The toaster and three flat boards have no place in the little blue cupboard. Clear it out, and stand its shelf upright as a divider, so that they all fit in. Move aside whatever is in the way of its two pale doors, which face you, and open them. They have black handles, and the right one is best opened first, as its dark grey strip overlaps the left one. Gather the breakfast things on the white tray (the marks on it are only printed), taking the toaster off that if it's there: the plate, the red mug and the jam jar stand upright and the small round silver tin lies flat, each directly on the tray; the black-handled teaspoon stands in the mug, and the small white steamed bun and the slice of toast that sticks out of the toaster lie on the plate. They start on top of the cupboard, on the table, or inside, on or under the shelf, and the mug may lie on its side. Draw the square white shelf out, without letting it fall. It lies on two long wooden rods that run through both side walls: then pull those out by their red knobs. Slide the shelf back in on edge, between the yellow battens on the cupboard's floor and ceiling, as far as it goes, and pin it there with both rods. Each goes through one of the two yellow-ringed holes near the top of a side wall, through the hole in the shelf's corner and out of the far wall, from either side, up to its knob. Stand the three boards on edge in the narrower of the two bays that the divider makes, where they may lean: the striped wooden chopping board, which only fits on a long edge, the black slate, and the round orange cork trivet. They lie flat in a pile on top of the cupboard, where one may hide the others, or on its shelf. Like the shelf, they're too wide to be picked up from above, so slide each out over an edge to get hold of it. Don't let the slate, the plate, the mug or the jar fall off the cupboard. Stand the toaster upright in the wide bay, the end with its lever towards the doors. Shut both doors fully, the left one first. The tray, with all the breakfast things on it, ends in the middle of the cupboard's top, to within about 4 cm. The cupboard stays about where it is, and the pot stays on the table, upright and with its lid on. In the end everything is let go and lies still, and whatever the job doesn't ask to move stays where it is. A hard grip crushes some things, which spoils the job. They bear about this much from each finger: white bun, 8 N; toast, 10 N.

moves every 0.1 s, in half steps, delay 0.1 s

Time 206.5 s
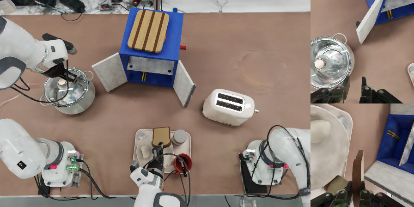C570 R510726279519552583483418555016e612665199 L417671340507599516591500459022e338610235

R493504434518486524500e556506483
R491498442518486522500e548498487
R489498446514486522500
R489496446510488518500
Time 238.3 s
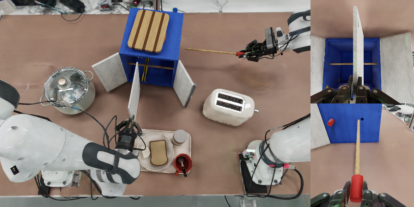C570 R623728411419558511514500599023e644606324 L473718316513530595401500514006e406596276

hold
hold
hold
hold
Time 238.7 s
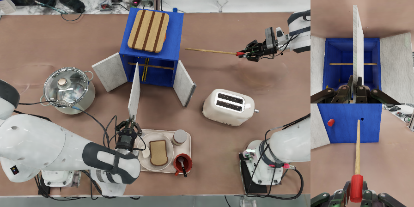C570 R623728411419558511514500599023e644606324 L473718316513530595401500514006e406596276

hold
hold
hold
hold
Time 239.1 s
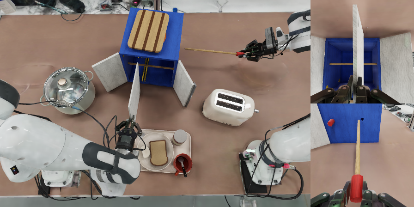C570 R623728412419558511514500599023e644606324 L473718316513530595401500514006e406596276

hold
hold
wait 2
R500454500
R500406500
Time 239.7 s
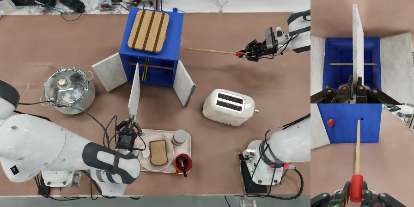C570 R623727412419558511514500599023e644605323 L473718316513530595401500514006e406596276

R500360498
R500328488
R502316480
R504316474
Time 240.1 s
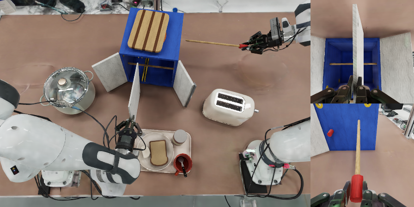C570 R622708415419557513514498599023e644600315 L473718316513530595401500514006e406596276

R504326472
R504334472
R482352474
R462366476
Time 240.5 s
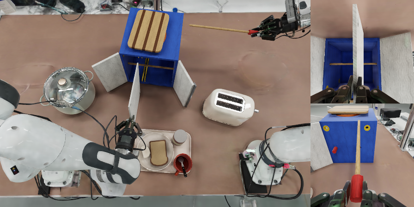C570 R622682415419556514515498599023e645594302 L473718316513530595401500514006e406596276

R434412477494498496490
R416454479494498496490
R406488481494500494490
R428506481494500494490
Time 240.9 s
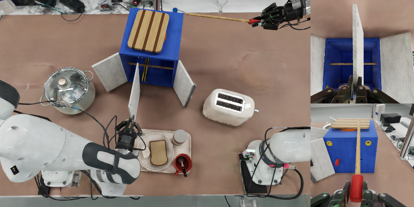C570 R611670415419557513514498599023e643592296 L473718316513530595401500514006e406596276

R428510481496502496490
R426506479
R416500481496506500490
R430494481496506502490
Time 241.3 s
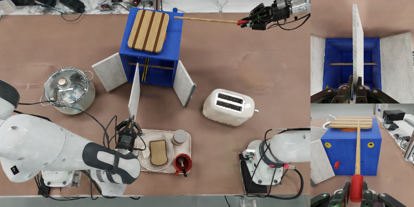C570 R599672415420559511513499599023e641592295 L473718316513530595401500514006e406596276

R426492481498506502490
R422492481498506502490
R412492483498506502490
R430494481498506502490
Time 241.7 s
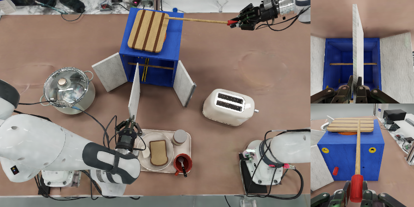C570 R587672415420560512514499599023e639592295 L473718316513530595401500514006e406596276

R426494481498506502490
R426494483498506504490
R416494485498506504490
R432496485498506502490
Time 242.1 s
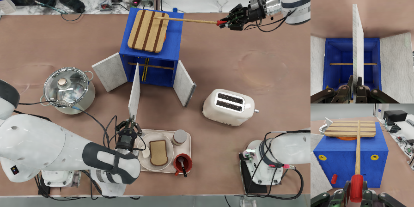C570 R575672415420559512514498599023e637592294 L473718316513530595401500514006e406596276

R428498487496506502490
R424500489496506502490
R416500491496506502490
R432502493
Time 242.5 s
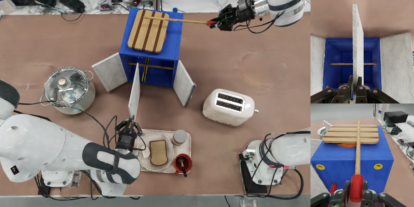C570 R563672413421559513515498599023e635592294 L473718316513530595401500514006e406596276

R428504497
R422502503
R410502507
R426500509
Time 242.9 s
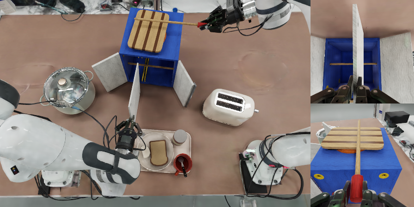C570 R552673412421560513516499599023e633592295 L473718316513530595401500514006e406596276

R422500511498504500490
R418500513
R410498513498506502490
R408498511496504502490
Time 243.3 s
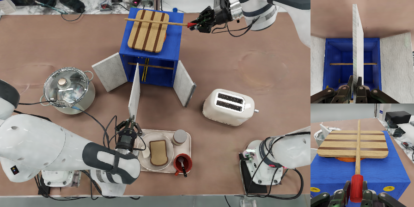C570 R540673412422560514516498599023e629593298 L473718316513530595401500514006e406596276

R414500511
R434500513
R446504513
R458508514
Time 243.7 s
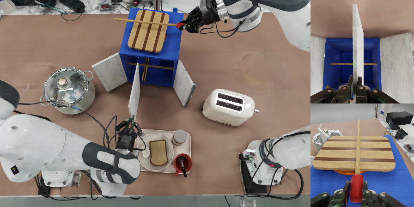C570 R529673412422560514516499599023e626595301 L473718316513530595401500514006e406596276

R466508510
R474512508
R482514508
R488514508
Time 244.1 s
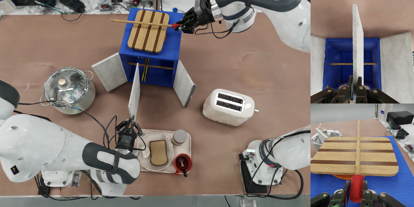C570 R526676413422561513517499599023e624596304 L473718316513530595401500514006e406596276

R492514508
R492514506
R492512506
R492512504
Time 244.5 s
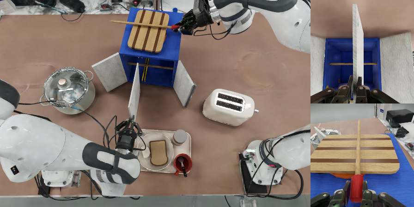C570 R525678413422561513518501598023e623597305 L473718316513530595401500514006e406596276

R492506504
R494504504
R494500504504502502526
R494500504504502502526
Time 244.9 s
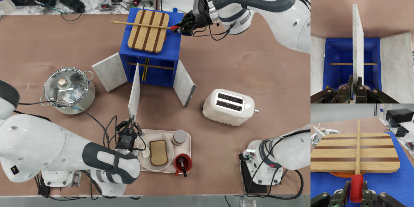C570 R525679413422561514518501598023e623597305 L473718316513530595401500514006e406596276

R494500502502502502526
R496500500502500502519
R498502500502500500508
hold
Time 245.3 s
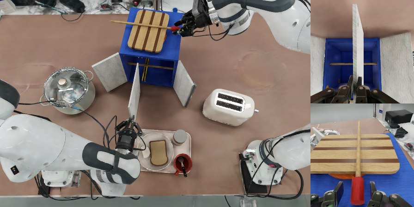C570 R525679414421560515518500598049e623597305 L473718316513530595401500514006e406596276

hold
hold
hold
hold
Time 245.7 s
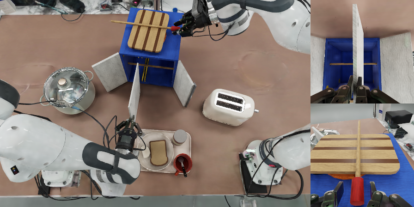C570 R525679414422560515519500598049e623597305 L473718316513530595401500514006e406596276

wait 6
R526486490
R552472483
R574460475
R573486455
R565520439498496502500
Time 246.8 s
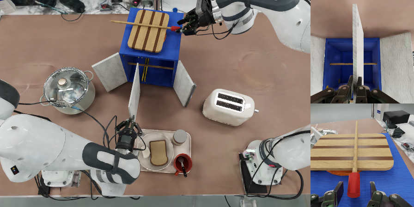C570 R531677414422560516520499598049e625596303 L473718316513530595401500514006e406596276

R553552427498494502500
R537550438
R531554442
R529554444
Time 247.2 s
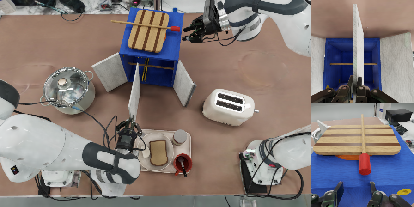C570 R536685407421560515518500598049e627594299 L473718316513530595401500514006e406596276

R529560442500496502500
R527544450
R527548450
R527550450
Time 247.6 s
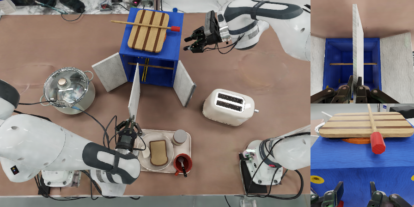C570 R539695401421559513516500599049e627594299 L473718316513530595401500514006e406596276

R529560446500498502500
R525546454
R523550454
R523554454
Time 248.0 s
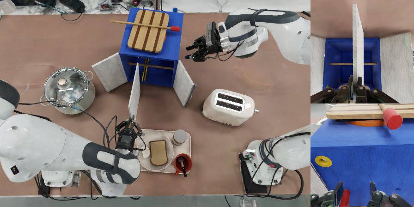C570 R542704395420559513516500599049e627594299 L473718316513530595401500514006e406596276

R523566450502498502500
R518554458
R506562462
R492562468498498502500
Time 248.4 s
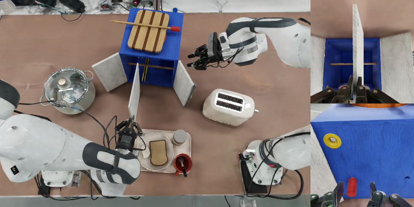C570 R545714389420558513516499599049e626595301 L473718316513530595401500514006e406596276

R486558472
R472554480
R464544490
R458532498
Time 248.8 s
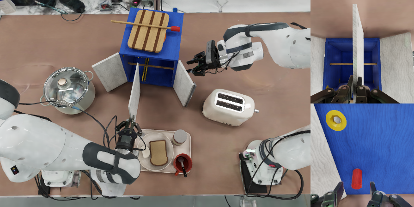C570 R544722385420558512515500599049e624596304 L473718316513530595401500514006e406596276

R464518504
R466514510
R468510510
R470510510
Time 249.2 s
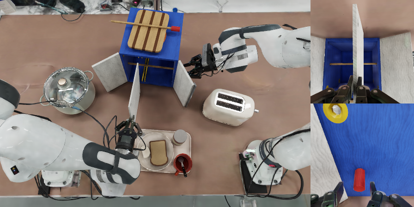C570 R540725385419558512515500599049e622598307 L473718316513530595401500514006e406596276

R470510510
R472512508
R472512508
R472512508
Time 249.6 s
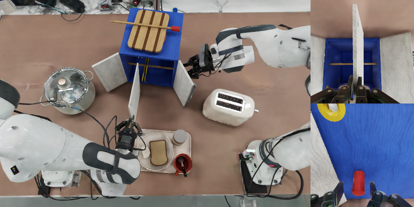C570 R538727385419558512515500599049e620599309 L473718316513530595401500514006e406596276

R476508508
R480504508
R484500506
R486498506
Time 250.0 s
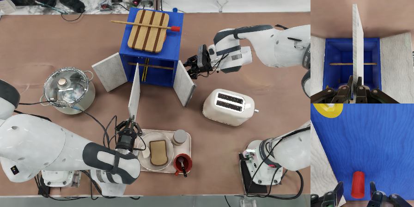C570 R536728386419558512515500599049e619600310 L473718316513530595401500514006e406596276

R490498504
R494498504
hold
hold
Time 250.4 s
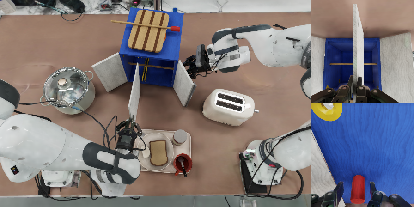C570 R534728386419558512514500599049e619601311 L473718316513530595401500514006e406596276

R504500502
hold
hold
hold
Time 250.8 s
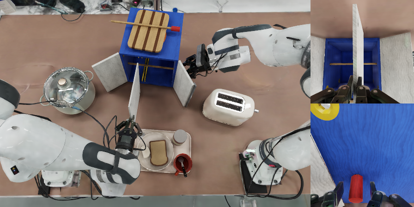C570 R535728387419558512515500599049e619601311 L473718316513530595401500514006e406596276

hold
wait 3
R500500498500498502460
R500500498500498502460
R500500498500498502460
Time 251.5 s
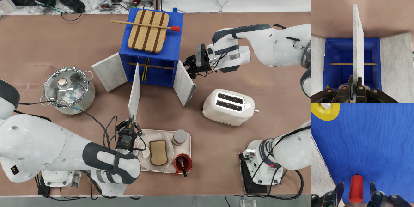C570 R535728386419558512515500599034e619601311 L473718316513530595401500514006e406596276

R502500498500498500466
R502500500500498500478
R502500500500498500478
R502500500500498500478
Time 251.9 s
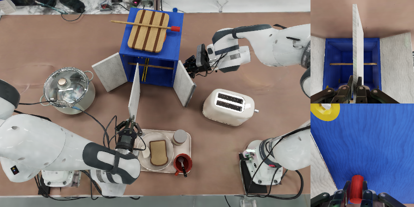C570 R535728386419557512515500599023e619601311 L473718316513530595401500514006e406596276

hold
hold
hold
hold
hold
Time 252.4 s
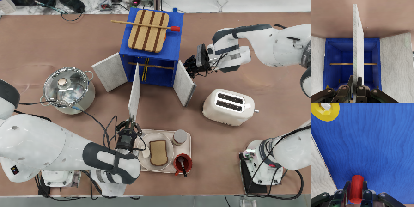C570 R535728386419557512514500599023e619601311 L473718316513530595401500514006e406596276

hold
R512500498
R524500496
R534500494
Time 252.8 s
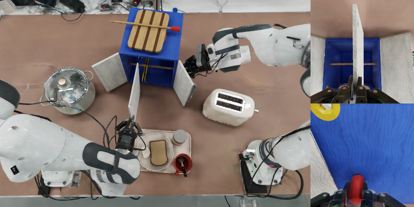C570 R535728386419557511514500599023e619601311 L473718316513530595401500514006e406596276

R544500493
R552500491
R560500491
R566500489502504496490
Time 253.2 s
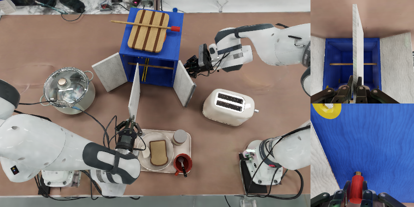C570 R538728386418556509512501599023e621600311 L473718316513530595401500514006e406596276

R570500489502504496490
R588500487502504496490
R604498485502504496490
R600496483502504496490
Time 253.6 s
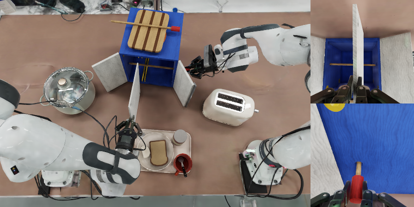C570 R546729385418556509512501599023e623599310 L473718316513530595401500514006e406596276

R604492481502506496490
R604490479
R606486477
R582484479
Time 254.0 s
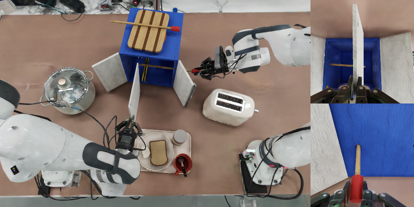C570 R561730384419558510513500599023e628597308 L473718316513530595401500514006e406596276

R580480477
R582480475
R592480473
R574480477
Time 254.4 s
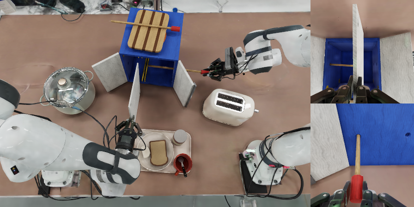C570 R573731383420558510513501599023e631596306 L473718316513530595401500514006e406596276

R576478475
R578480475
R586478473
R570478477
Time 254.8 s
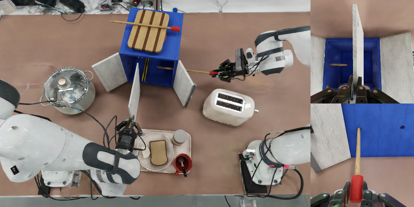C570 R585731381420559510513501599023e635595305 L473718316513530595401500514006e406596276

R572478477
R574480475
R584480475
R568480479
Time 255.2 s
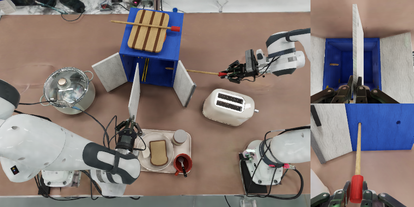C570 R597730379420559510513501599023e639594304 L473718316513530595401500514006e406596276

R570480479
R572480477
R582480477
R566480481
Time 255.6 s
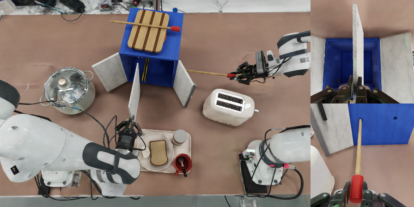C570 R609730377419558510513501599023e642594303 L473718316513530595401500514006e406596276

R552442479
R538406474
R520364470
R506332466
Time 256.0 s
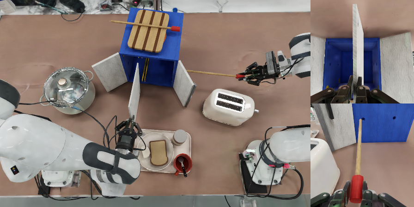C570 R618724374419558508511501599023e645593296 L473718316513530595401500514006e406596276

R496364470504506502490
R484368468504508502490
R476374464502506502490
R478410470500506500490
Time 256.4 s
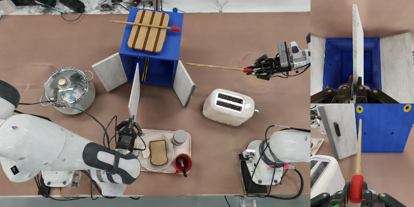C570 R618704372419557510512500599023e645590277 L473718316513530595401500514006e406596276

R484440480500506500490
R490470486
R492490488
R494496490
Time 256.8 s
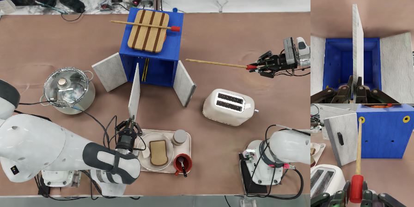C570 R616697370419557511512499599023e645590268 L473718316513530595401500514006e406596276

R494496494
R496492496
R496490498
R498492500
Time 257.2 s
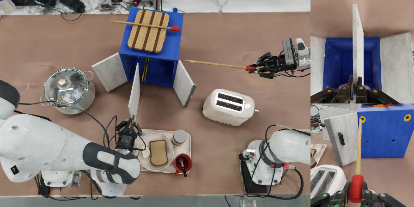C570 R616697369419557510513501599023e645590267 L473718316513530595401500514006e406596276

R500494500
hold
hold
hold
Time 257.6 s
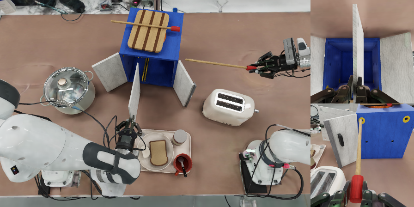C570 R616696369419557512514500599023e645590265 L473718316513530595401500514006e406596276

R500504504
R500502504
R500502504
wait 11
R500498504
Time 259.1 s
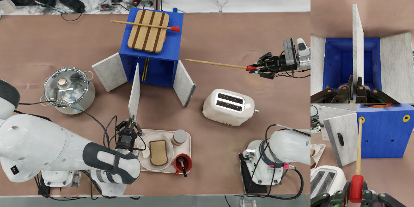C570 R616697368419558512514500599023e645590265 L473718316513530595401500514006e406596276

R500498504
hold
hold
hold
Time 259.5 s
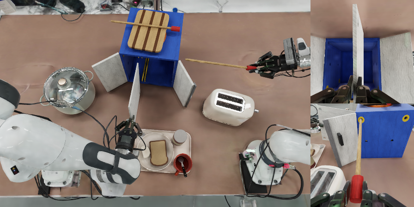C570 R616697369419558512514500599023e645590266 L473718316513530595401500514006e407596276

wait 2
L496510494502502500494
L494518488504504498494
L490526484508504498494
L486532480508504498494
L486536478510504500494
L486538478508504500494
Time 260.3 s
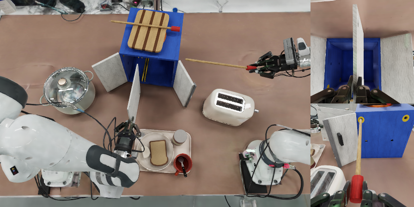C570 R616697369419558512514500599023e645590266 L472720315516526595401501516006e411598277

L486538478508504500494
L488536482508504500494
L492526486
L492522488
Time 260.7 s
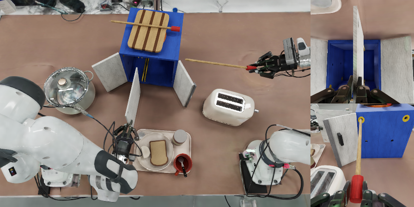C570 R616697369419558512514500599023e645590266 L470725312519523596402501519006e418602279

L494518490504500500494
L496514492
L496512492506500500494
L496514492506500500494
